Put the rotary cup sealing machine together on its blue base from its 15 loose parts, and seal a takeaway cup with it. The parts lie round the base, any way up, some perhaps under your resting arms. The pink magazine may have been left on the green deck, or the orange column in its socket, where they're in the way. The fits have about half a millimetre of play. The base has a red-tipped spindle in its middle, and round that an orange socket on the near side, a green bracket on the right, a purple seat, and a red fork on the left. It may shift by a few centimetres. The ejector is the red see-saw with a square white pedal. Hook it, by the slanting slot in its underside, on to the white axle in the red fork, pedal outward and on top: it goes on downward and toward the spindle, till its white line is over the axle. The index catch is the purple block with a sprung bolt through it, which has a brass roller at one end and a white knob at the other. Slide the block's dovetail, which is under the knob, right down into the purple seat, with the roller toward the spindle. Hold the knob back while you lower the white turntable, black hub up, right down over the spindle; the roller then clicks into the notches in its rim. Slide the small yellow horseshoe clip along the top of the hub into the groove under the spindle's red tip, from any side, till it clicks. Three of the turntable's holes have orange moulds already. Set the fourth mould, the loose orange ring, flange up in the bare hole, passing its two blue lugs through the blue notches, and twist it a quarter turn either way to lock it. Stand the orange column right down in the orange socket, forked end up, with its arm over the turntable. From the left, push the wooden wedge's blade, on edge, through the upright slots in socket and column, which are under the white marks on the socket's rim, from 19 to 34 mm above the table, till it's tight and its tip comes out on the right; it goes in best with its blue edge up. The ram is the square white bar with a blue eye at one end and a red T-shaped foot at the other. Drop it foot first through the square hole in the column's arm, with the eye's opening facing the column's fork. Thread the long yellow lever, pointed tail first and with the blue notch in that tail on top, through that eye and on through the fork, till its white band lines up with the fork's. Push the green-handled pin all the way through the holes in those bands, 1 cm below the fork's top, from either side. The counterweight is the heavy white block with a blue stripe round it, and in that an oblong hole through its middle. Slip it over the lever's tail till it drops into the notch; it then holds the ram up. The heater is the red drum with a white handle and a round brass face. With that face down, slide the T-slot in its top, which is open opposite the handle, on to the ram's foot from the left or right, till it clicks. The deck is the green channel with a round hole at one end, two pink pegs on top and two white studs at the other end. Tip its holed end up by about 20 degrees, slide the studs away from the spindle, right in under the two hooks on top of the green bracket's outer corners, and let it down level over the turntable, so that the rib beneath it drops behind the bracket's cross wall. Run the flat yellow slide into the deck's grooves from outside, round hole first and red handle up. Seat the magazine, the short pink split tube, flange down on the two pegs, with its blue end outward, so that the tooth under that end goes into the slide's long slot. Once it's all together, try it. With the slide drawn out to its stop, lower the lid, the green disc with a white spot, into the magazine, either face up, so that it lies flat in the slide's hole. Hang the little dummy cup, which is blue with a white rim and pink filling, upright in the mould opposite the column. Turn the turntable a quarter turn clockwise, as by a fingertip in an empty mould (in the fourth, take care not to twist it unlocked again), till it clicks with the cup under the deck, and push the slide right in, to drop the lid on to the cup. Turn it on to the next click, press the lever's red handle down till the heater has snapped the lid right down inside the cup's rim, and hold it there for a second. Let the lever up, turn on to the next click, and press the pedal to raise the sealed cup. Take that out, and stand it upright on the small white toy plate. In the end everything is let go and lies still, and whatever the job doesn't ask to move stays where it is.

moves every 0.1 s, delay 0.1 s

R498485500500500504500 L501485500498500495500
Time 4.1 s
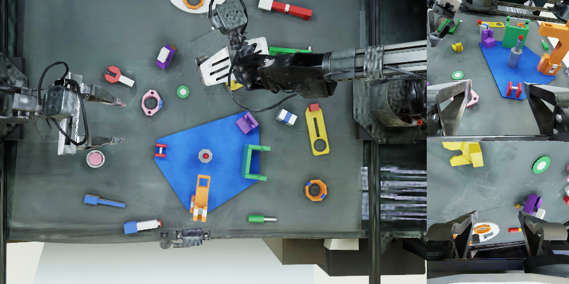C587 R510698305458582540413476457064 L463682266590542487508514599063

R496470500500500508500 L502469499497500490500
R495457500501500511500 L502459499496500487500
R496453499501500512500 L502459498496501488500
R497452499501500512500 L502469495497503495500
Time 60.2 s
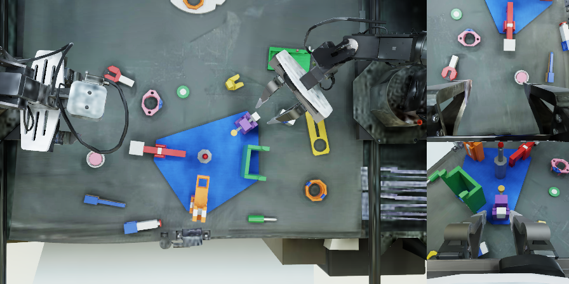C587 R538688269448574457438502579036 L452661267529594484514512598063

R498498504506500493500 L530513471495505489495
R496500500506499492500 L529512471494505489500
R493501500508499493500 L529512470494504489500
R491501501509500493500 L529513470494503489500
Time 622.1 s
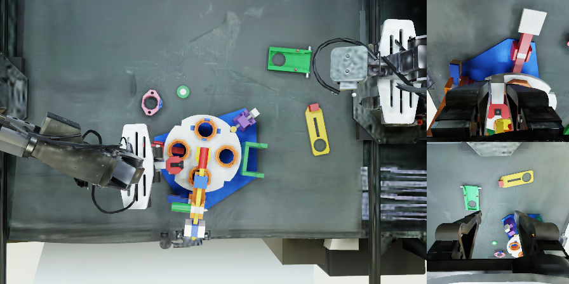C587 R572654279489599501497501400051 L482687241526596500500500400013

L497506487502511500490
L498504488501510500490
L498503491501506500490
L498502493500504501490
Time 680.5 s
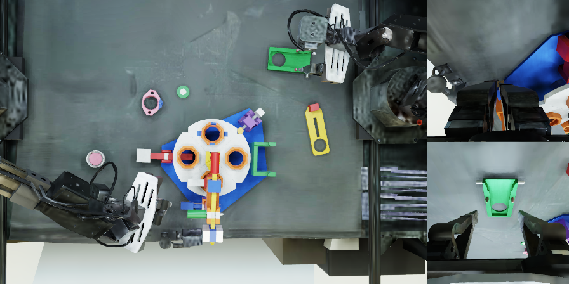C587 R559699306453588507489502401062 L485698219541591501474513404000

R503506496
R503506496
R504506496
R503506497
R503506496 L503507500
R503506496 L506513500
R503506496 L509516500
R503506496 L510513500
R503506496 L511508500
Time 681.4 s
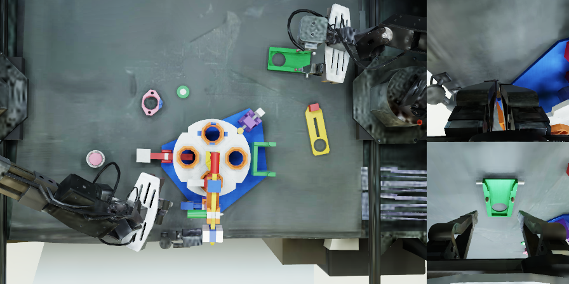C587 R559699306453588507489502401062 L485704218540592501473513405000

R504507496 L514503501
R503506496 L515501502
R503506496 L513498502
R503506496 L513496502
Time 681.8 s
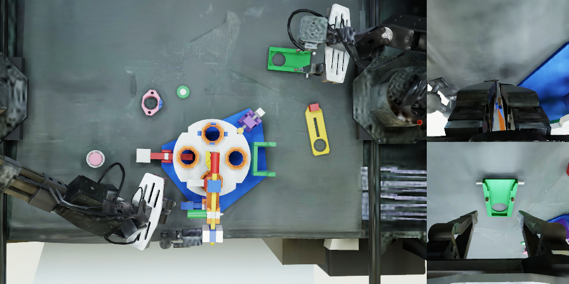C587 R559699306453588507489502401062 L487707218539592501473513405000

R503506496 L514494501
R503506496 L515494502
R503506496 L515495502
R503506497 L512494502
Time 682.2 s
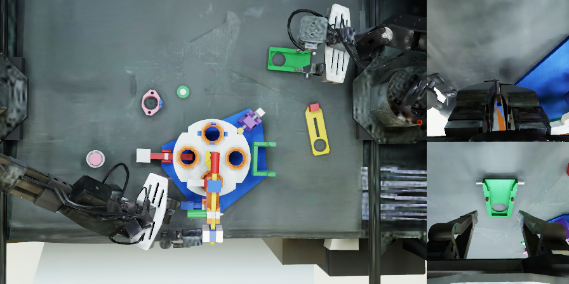C587 R559699305454588507489502401062 L489707218540592501473513405000

R503505497 L509495502
R502503498 L508494502
R501503498 L508494502
R501503498 L508495502
R501503498 L508495502
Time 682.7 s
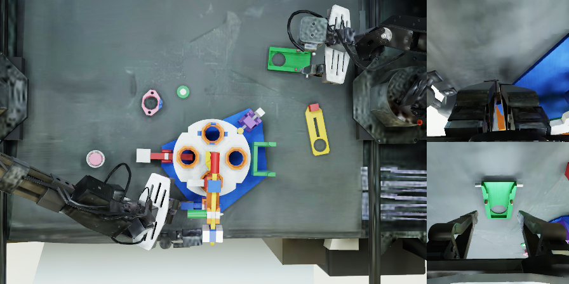C587 R559700305454589506489501401062 L490707218540592501473513405000

R501503498 L506496502
R501503498 L505496502
R501503498 L506496503
R502503498 L506496502
R502503498 L505496502
R501502498 L506496502
R501501499 L505496502
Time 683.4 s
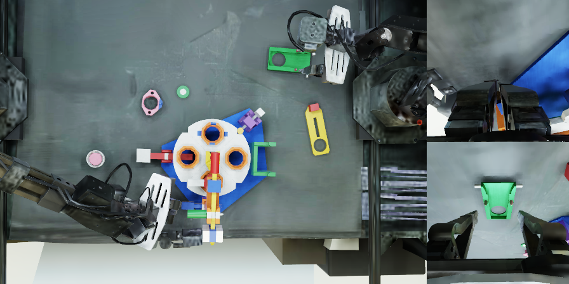C587 R560700305454589506488501401062 L490707218540592501473513405000

R501502499 L505496502
R501501499 L505496502
R501502499 L505496502
R501502499 L505496502
R501502499 L505496502
R501502499 L505496502
R501502499 L505496502
L503498502
L503498502
L503498501
L503498501
L503497501
L503498501
L503497501
L503498501
L503497501
L503497501
L504497501
L505498501
L505498501
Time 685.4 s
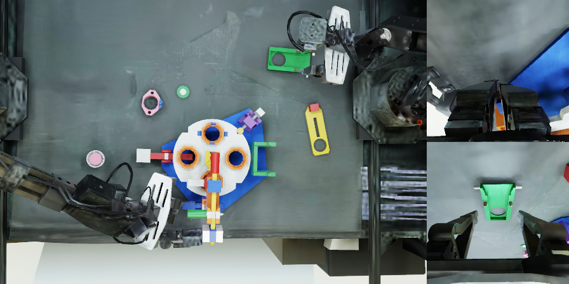C587 R560701305455589506488500401062 L491706218540592501473513404000

L505498501
L505497501
L505498502
L505497502
L505497501
L505497501
L505498502
L505498502
L505498502
L504498502
L504498502
L503498502
L504498502
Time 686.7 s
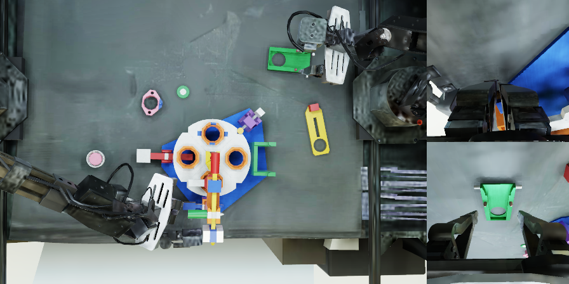C587 R560701305455589506488500401062 L491706218540592501473513405000

L503498502
L504497502
L503498502
L503498502
L503498502
L503499502
L504497502
L503498502
L503498502
L503498502
L503499502
L503498502
L503498502
L503498502
L502499502
L502499502
L502499502
L502498502
R495507500 L491490502
R492516500 L481480502
R493514499 L479476501
R498508499 L477479499
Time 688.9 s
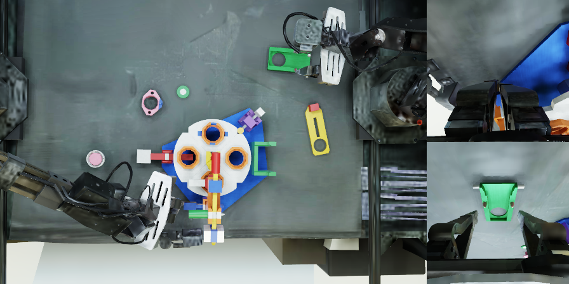C587 R558703305454589506489501401062 L491702219542591501474513404000

R500503499 L479490496
R502503499 L481496493501502502500
R502502499 L483501493501502502500
R502502499 L484502492
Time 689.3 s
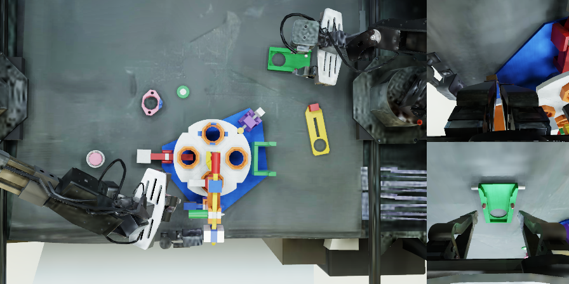C587 R557704305454589506488501401062 L490697221543590501476513404000

R502502499 L484499495499498503500
R502502499 L484496498497494503500
R502502499 L484493505496488503500
R502502499 L484491511495484503500
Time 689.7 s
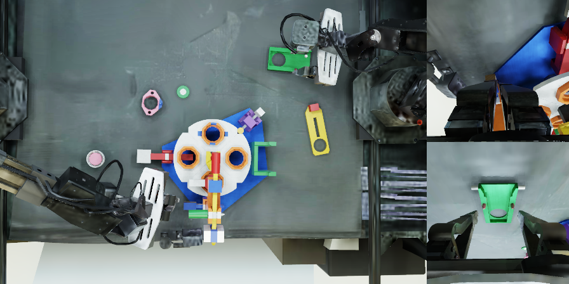C587 R557704305454589506488501401062 L489695222542591502483510402000

L484489515494482504500
L484489517494481504500
L483489518494480504500
L482490517493480504500
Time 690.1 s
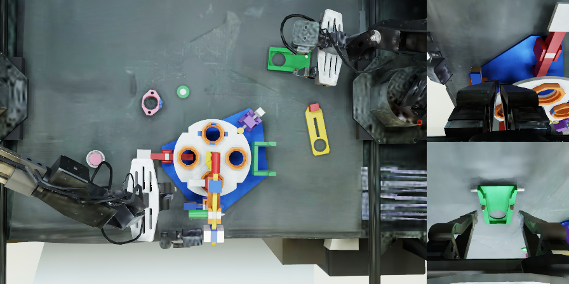C587 R558705305455589506488500401062 L488690229540591505508502400000

L481490516493480504500
L481491516493480504500
L481491515494480504500
L480492514494480504500
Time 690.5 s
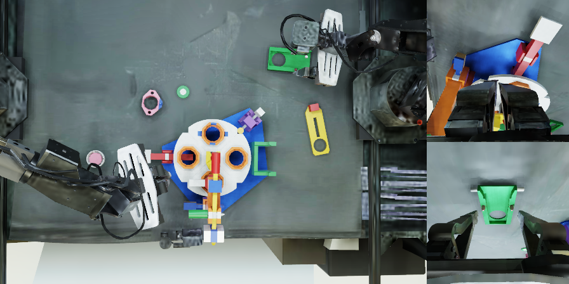C587 R558705305455589506488500401062 L487684236538592507534493406000

L479492514493480504500
L479493514493480504500
L479493514493480504500
L478493514493480504500
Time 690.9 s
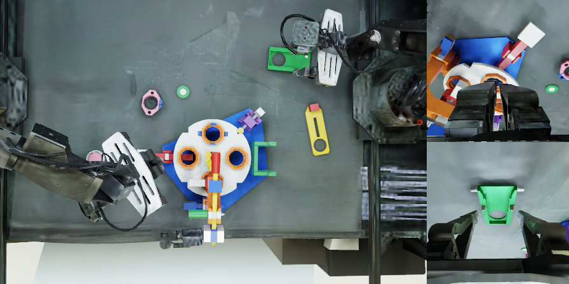C587 R558705305455589506488500401062 L484680243535593509555487417000

L478493513493480504500
L477495512494480504500
L477495511494480504500
L477496511493480504500
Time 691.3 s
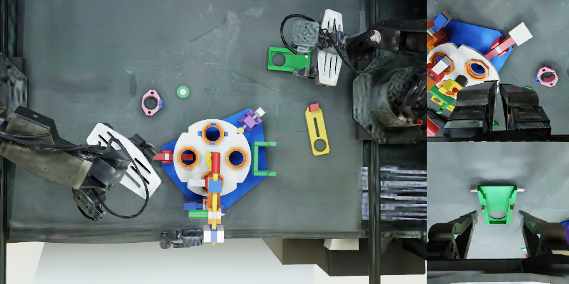C587 R558705305455589506488500401062 L481675250532594510575481436000

L476496511493480504500
L476496511493480504500
L475496510494480504500
L476497509493480504500
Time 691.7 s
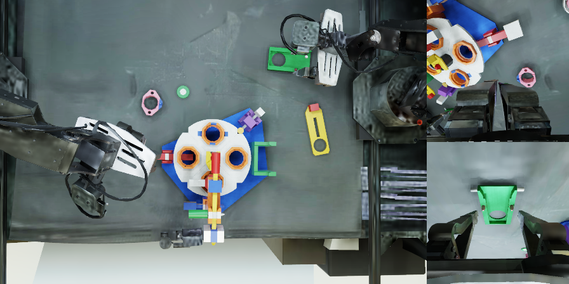C587 R558705305455589506488500401062 L477671256529595510589477460000

L475497508493480504500
L475498509493480504500
L475498507494480504500
L475498507494480504500
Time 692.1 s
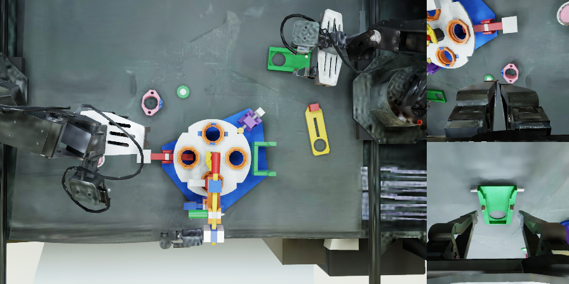C587 R558705305455589506488500401062 L472667262526596510596475487000

L474499506494480504500
L474499506493480504500
L474499505493480504500
L474500505493480505500
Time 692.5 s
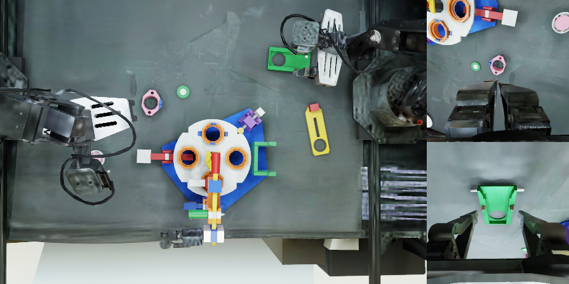C587 R558705305455589506488500401062 L466663267524597509596475515000

L474501504494480505500
L474501504494480505500
L473501503494481505500
L473502503494481505500
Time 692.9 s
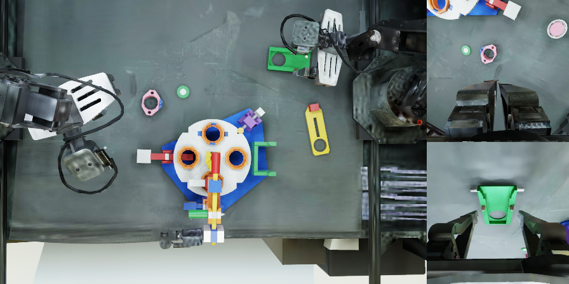C587 R558705305455589506488500401062 L460660272521598508588478542000

L473502502494480505500
L474501502494480504500
L474502501493480505500
L474503501493480505500
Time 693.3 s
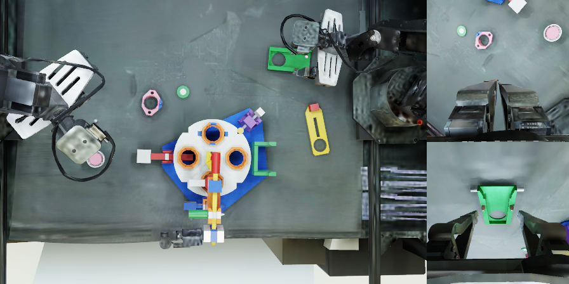C587 R558705305455589506488500401062 L452657276518598506571483568000

L474503500494480505500
L473503499494481505500
L473504499494481506500
L474504500494481506500
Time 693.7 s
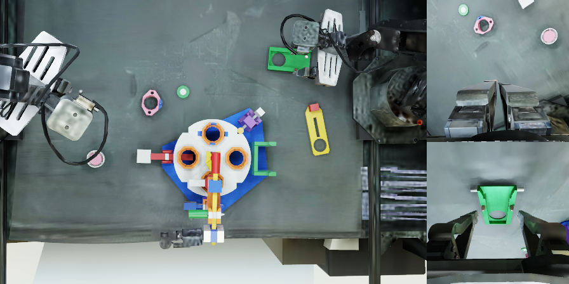C587 R558705305455589506488500401062 L445655278516599504553488584000

L474504499494480506500
L474504498494480506500
L481507496496489506500
L483507495497490506500
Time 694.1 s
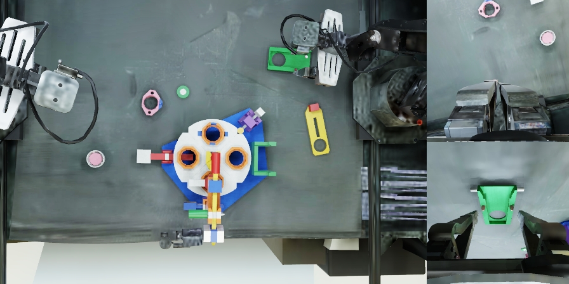C587 R558705305455589506488500401062 L438653280515599502529494595000

L483507495496490506500
L483507495496489505500
L487508495497493505500
L489508494498495505500
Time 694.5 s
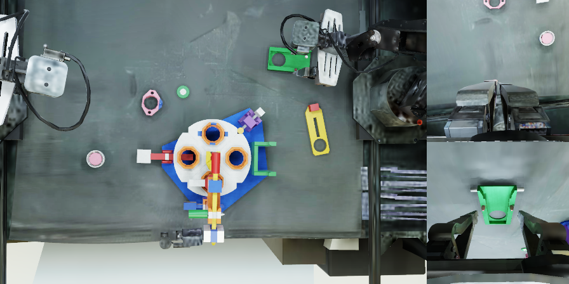C587 R558705305455589506488500401062 L434652281514599500515498599000

L488508494497495506500
L487508495497494506500
L487508495497493506500
L488508495497493506500
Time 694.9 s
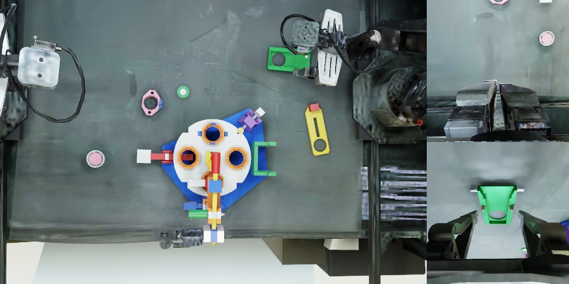C587 R558705305455589506488500401062 L431652281513599499506500600000

L491508494498497505500
L493510494499500505500
L495510494499501505500
L495510494499502505500
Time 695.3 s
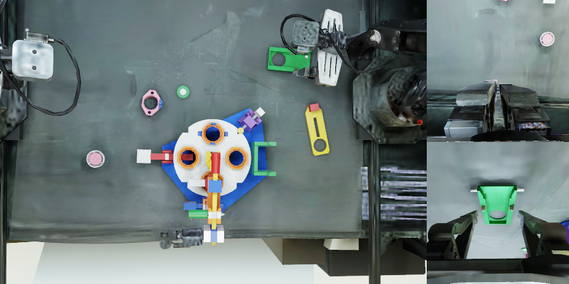C587 R558705305455589506488500401062 L429651281513599499499501600000

L496510493499502505500
L496510494499502505500
L496510494499502505500
L496510493499502505500
L496509494499502505500
L496509494499502505500
L496510494499502505500
L496510494499502505500
L496510494499502505500
R498504500 L496510494499502505500
R496508500 L496510494499502505500
R495509500 L496510494499502505500
R496506499 L496510494499502505500
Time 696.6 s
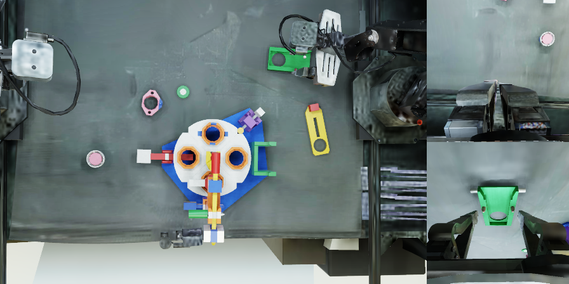C587 R557707305455589506488501401062 L429651281513599499499501600000

R496506499 L496510494499502505500
R496506500 L497508494499502504500
R495507500 L498505496500502503500
R495507500 L499502497
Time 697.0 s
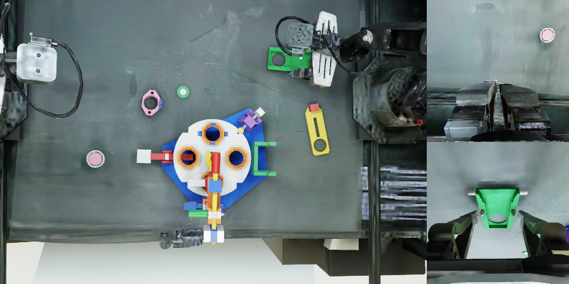C587 R556709305455589506488501401062 L428654281509600498500502600000

R496505500 L499501498
R497502500 L499501498
R498500500 L500501498
R498499499 L500501498
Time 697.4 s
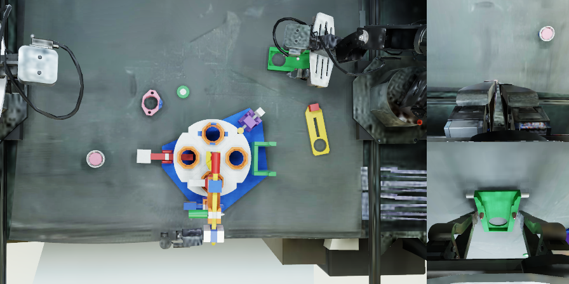C587 R555710305455589506488500401062 L428654280509600498500502600000

R498500499
R498499499
R498499500
hold
R498499500
R498499500
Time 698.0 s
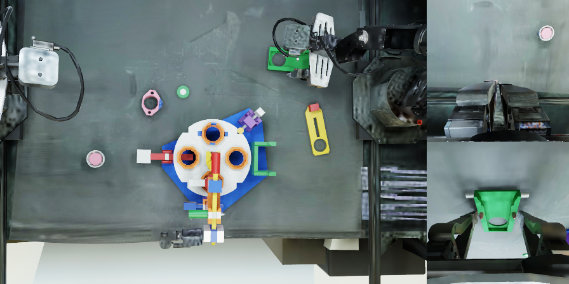C587 R555710305455589506488501401062 L428654280508600498501502600000

R498499500
R498499500
hold
R498499500
R498499500
R498499500
R498499500
R498499500
R498499500500500501460
R498499500500500501460
R499499500500500500460
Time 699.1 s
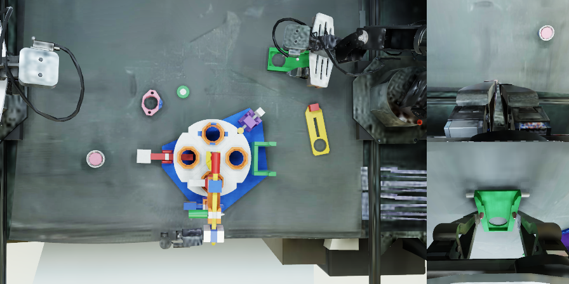C587 R555710305455589506488500401055 L428654280508600498501502600000

R500499501500500500460
R500500501500500500460
hold
hold
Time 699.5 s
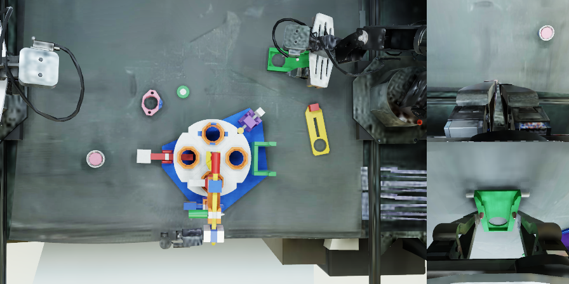C587 R555710305455589506489500401055 L428654280508600498501502600000

hold
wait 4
R499489500
R499479500
R489467499502498505490
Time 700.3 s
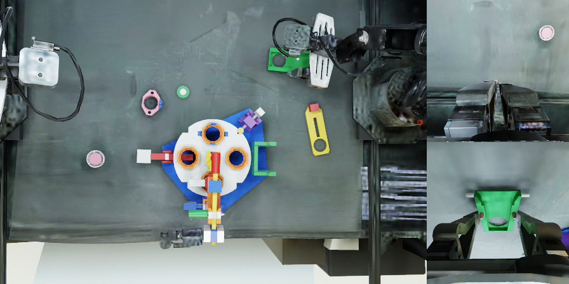C587 R555709304455589505488499401055 L428654280508600498501502600000

R479462497504496509490
R466457494506496515490
R457455489506495518490
R454451485506496521490
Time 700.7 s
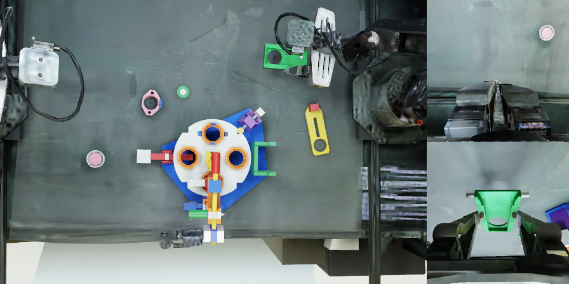C587 R549697303446584506491502400055 L428654280508600498501502600000

R453449483505496522490
R456445481504496523490
R459443479503497523490
R464440477502498523490
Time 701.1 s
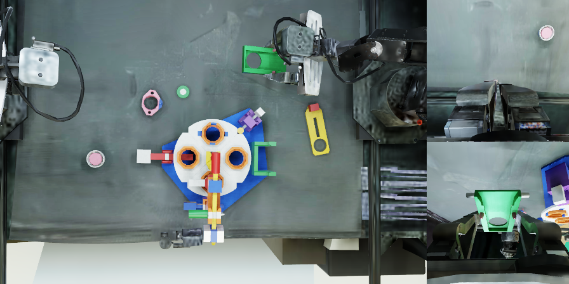C587 R534681297427568507495506400055 L428654280508600498501502600000

R468439475501498523490
R473438473499499522490
R477436472498499522490
R482443468496500519490
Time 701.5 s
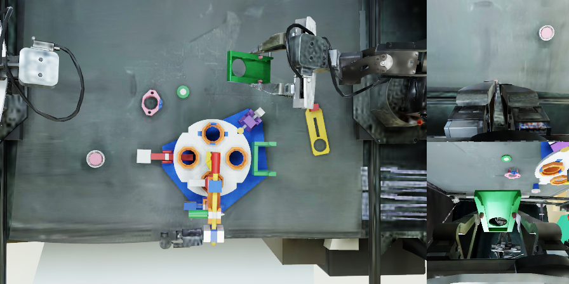C587 R524663288413548506497506400055 L428654280508600498501502600000

R485450465494500516490
R489470464494500509490
R493484474496501503490
R495496473494502499490
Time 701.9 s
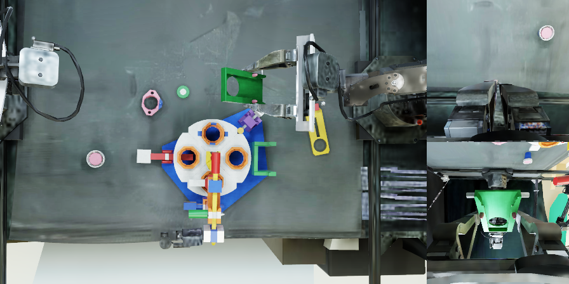C587 R520651277406535503498502400055 L428654280508600498501502600000

R495500476493502498490
R498507470495501496490
R501513468497500494490
R503517465498500492490
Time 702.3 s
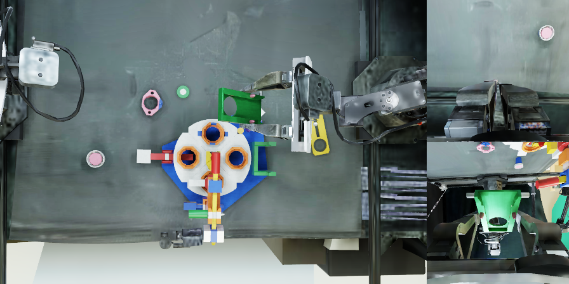C587 R520656267409542503495496400055 L428654280508600498501502600000

R507519466499499491490
R510520468500499490490
R511520469500499490490
R509523472500499490490
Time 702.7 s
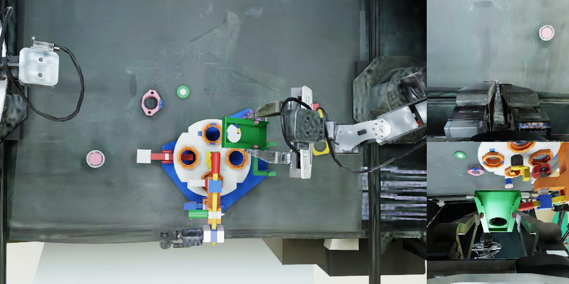C587 R523664258415553503495497400055 L428654280508600498501502600000

R506522475501498491490
R504518481501499494490
R498514486501499497490
R494510489
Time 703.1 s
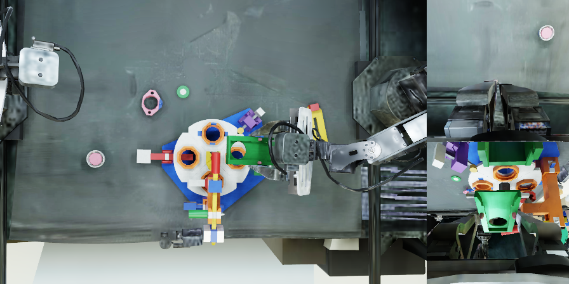C587 R526674251422563503495499400055 L428654280508600498501502600000

R491507493
R491504494500498501490
R493502495
R494501496
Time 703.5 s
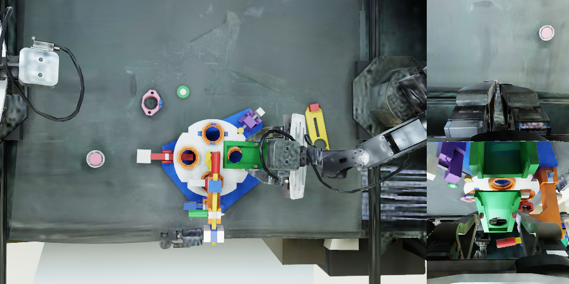C587 R525679249424564503496500400055 L428654280508600498501502600000

R495500496
R496501497
R497502497
R498502497
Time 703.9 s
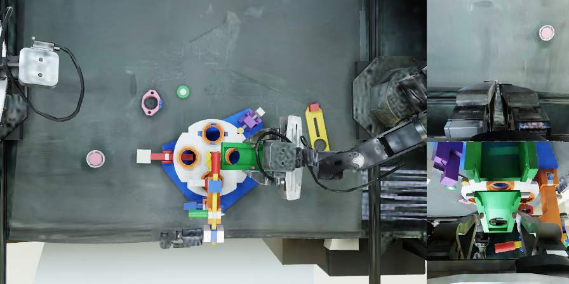C587 R524681249423564503495500400055 L428654280508600498501502600000

R499500497
R499498499
R500498499
R500497498
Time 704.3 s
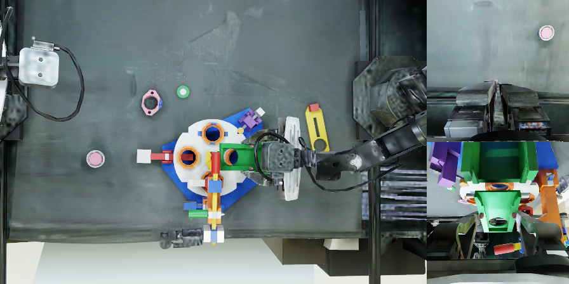C587 R523682248423564503496500400055 L428654280508600498501502600000

R500497498
R500497498
R500498499
R500498499
R500497499
R500497498
R500497498
R500497498
R500497499
R500497499
R500497499
R500497499
R500497499
R500497499
R500497499
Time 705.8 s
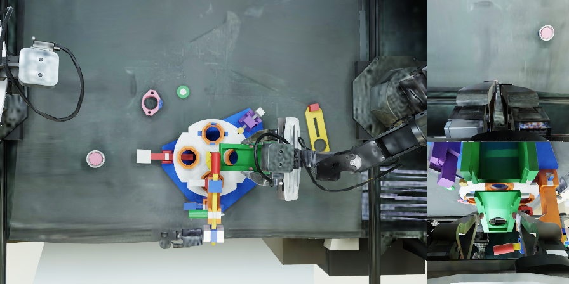C587 R523682248423564503496500400055 L428654280508600498501502600000

R501498499
R500498499
hold
hold
hold
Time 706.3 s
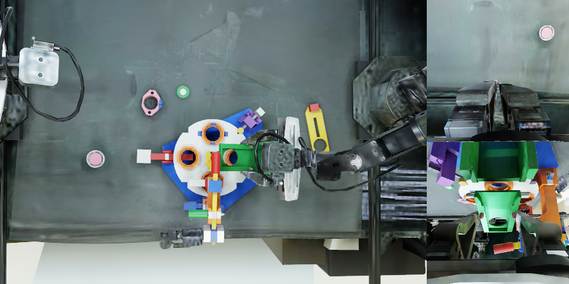C587 R523681248422563502496500400055 L428654280508600498501502600000

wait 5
R501501501
R502503501501501501490
R502505500
R502505499
R501507501503500500490
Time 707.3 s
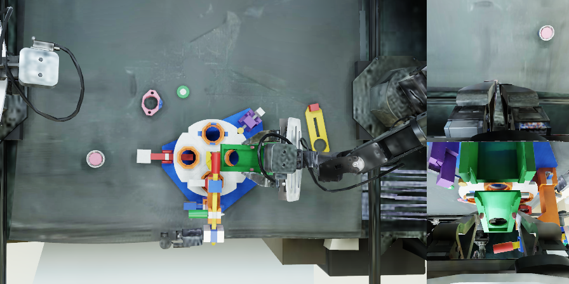C587 R524682248422562503496499400055 L428654280508600498501502600000

R502508501503500500490
R501509501
R501509500
R500510501
